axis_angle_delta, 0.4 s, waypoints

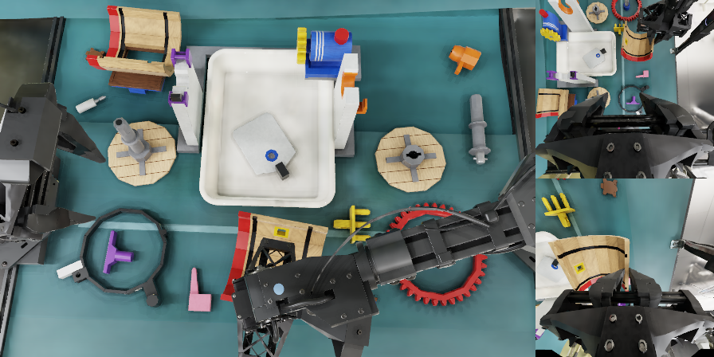R -148 10 108, 0 -1 -100, -99 16 -1, 8. L -23 221 251, -1 -57 -82, -100 2 0, 67. Camera -176 0 785, 30 2 -95, 3 -100 -1

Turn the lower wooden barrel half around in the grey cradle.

right position: 1.2 -0.1 3.0; rotation: 0.01 0.01 -1.00 19.3; gripper: 0.0
left position: 0.0 0.0 0.1; rotation: 0.25 0.34 0.91 0.3; gripper: 6.8
